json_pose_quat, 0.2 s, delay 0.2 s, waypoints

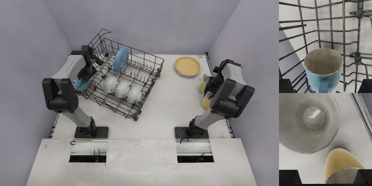R 206 -415 101, 4 -5 -100, -52 -85 2, 29. L 296 380 143, 22 33 -92, -47 -79 -40, 36. Camera -191 10 855, 49 0 -87, 0 -100 0
{"right": {"position": [0.206, -0.415, 0.101], "rotation": [0.018, 0.962, -0.270, 0.023], "gripper": 0.029}, "left": {"position": [0.296, 0.380, 0.143], "rotation": [0.193, -0.944, 0.260, -0.062], "gripper": 0.036}}

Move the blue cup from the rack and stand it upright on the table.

{"right": {"position": [0.201, -0.411, 0.144], "rotation": [0.016, 0.962, -0.271, 0.020]}, "left": {"position": [0.301, 0.379, 0.148], "rotation": [0.190, -0.942, 0.263, -0.088], "gripper": 0.037}}
